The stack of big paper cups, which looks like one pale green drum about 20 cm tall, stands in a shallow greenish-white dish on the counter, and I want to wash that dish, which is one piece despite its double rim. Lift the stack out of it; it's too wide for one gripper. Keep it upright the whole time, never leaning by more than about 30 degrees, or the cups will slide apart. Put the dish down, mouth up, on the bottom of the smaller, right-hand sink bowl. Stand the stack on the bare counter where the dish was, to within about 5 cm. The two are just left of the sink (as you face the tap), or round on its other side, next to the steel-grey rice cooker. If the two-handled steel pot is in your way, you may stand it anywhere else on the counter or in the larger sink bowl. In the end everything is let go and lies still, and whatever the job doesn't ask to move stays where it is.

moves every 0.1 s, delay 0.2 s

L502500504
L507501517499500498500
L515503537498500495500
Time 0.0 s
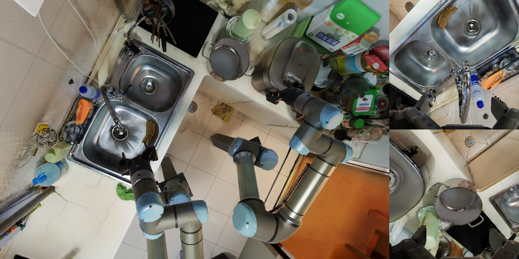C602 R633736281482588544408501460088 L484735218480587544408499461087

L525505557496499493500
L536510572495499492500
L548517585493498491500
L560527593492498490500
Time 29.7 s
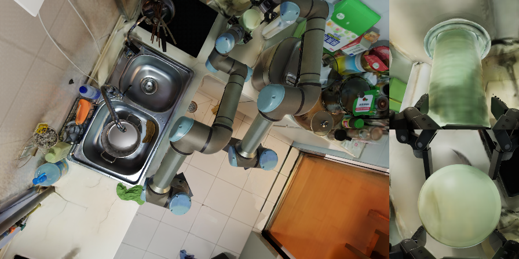C602 R638795378488598488431500572088 L624795367556564553431500573087

R499500499500500500481 L500500500500500500481
R499502498499500500495 L499501501
R499502498499500501495 L499498499
R499502498499500501495 L500497501
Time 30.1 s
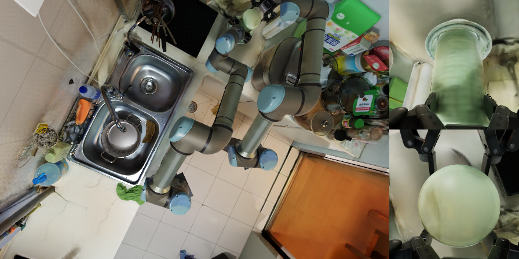C602 R638795378488599489431500573073 L624795366556564552431500573068

R498502497 L499497499
R499502498 L500497500
R499502498 L500497500
R499503498 L500497500
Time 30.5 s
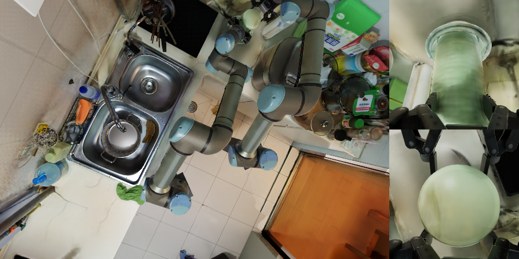C602 R638795378487599489431499573073 L624796366556564552431500573068

R499503498 L500497500
R499503498 L500497500
R499502498 L500497500
R499502498 L500497500
R499502498 L500497500
R499503498 L500497500
R499503498 L500497500
R499502498 L500497500
R500503498 L499497500
R500499498 L499492500
R499495498 L499486500
R499490498 L499481500
R499487499 L500478500
R499490499 L500481501
R499489499 L500481501
R499489499 L500481501
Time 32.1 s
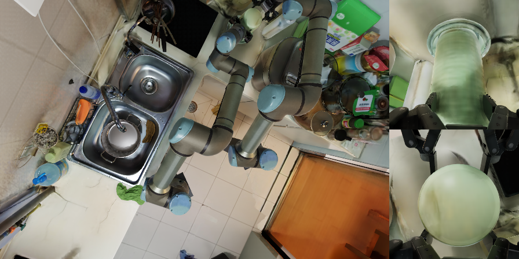C602 R638790378487598488431500573072 L624791366556565552431500573068

R499490498 L500482500
R499491499 L500482500
R499489499 L500481500
R499490499 L500482501
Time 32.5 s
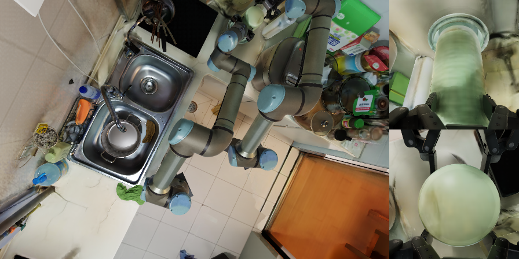C602 R638786378487599488431500573072 L624787366556565552431500573068

R499497499 L500489500
R499502498 L500494500
R499502498 L500495500
R499502499 L500495500
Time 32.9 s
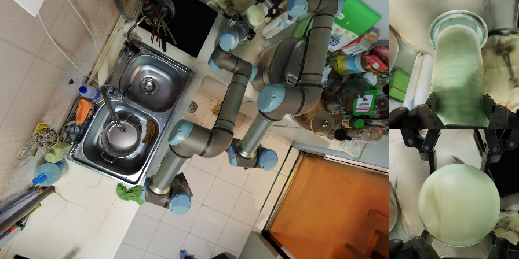C602 R638783378487598488431500573072 L624783366556565552431500573068

L500495500
L500495500
R499502498 L500496500
R499502498 L500496500
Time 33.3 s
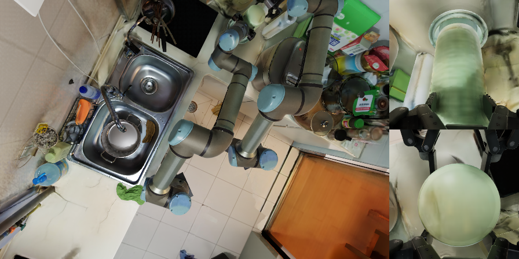C602 R638783378487598488431500573072 L624783366556565552431500573068

R499502499 L500496500
L500495500
L500496500
R499502498 L500496500
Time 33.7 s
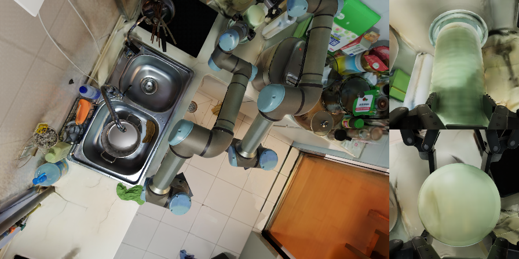C602 R638783378487598488431500573071 L624783366556564552431500573068

R499502498 L500496500
R499501498 L500496500
R499500499 L500496500
L500496500
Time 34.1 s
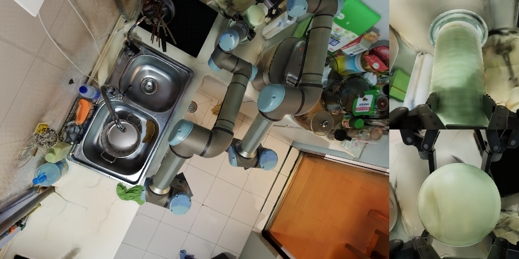C602 R638784378487598488431500573071 L624783366556565552431500573068

L500496500
R499502498 L500496500
R499502498 L500496500
R499502497 L499497499
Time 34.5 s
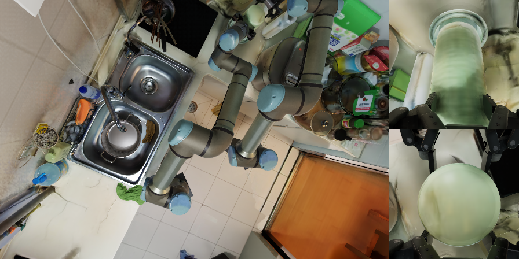C602 R638783378487598488431500573071 L624783366556564552431500573068

R498500496 L499496498
R497500494 L497496496
R496499493 L497496495
R495500491 L495496493
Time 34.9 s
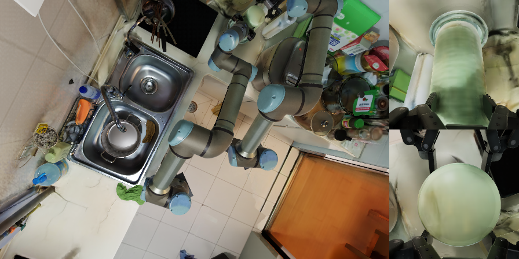C602 R638784378487598488431500573071 L624783365556565552431500573068

R494500490 L494496492
R492500487 L493496489
R491499486 L492496488
R491499484 L492496486
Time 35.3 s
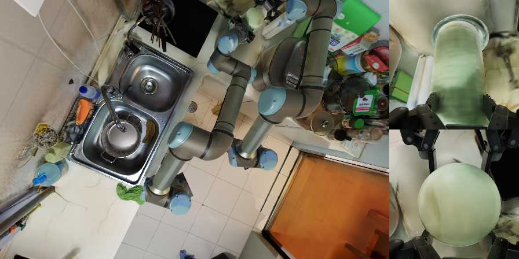C602 R636784375487598488431500573071 L622783362556565552431500573068

R491499484 L492496486
R491499484 L491497486
R490499485 L491497487
R490500485 L491497487
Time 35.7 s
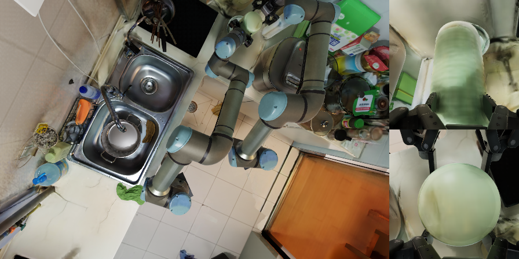C602 R634784370487598488431500573071 L620783357556564552431500573068

R491500484 L492497487
R491500484 L492497486
R491499484 L492497486
R490499484 L491497486
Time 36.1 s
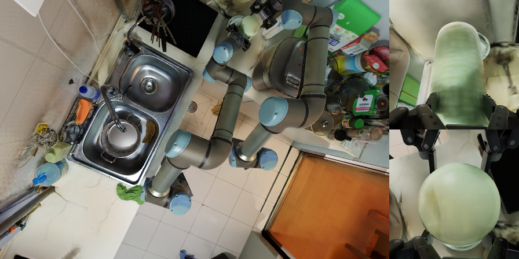C602 R632784365487598488431500573070 L618783352556565552431500573068

R490499484 L491497487
R490500484 L491497487
R491500484 L492497487
R491500484 L492497486
